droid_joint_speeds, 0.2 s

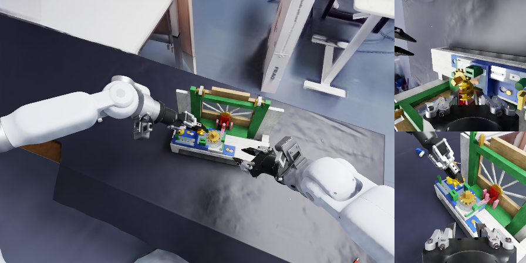R joints 70 44 -120 111 97 -13 -18, 491 -84 198, 33 58 -74, 87 -50 0, 39. L joints -27 -36 72 -93 23 -30 20, 557 59 160, 28 -67 -69, -7 70 -71, 28. Camera 198 -45 898, 42 14 -90, 31 -95 0

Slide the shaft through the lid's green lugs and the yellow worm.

[-0.01, 0.00, 0.01, 0.00, 0.00, -0.01, 0.00, 0.56, 0.01, -0.01, 0.00, 0.01, 0.01, 0.01, -0.01, 0.84]
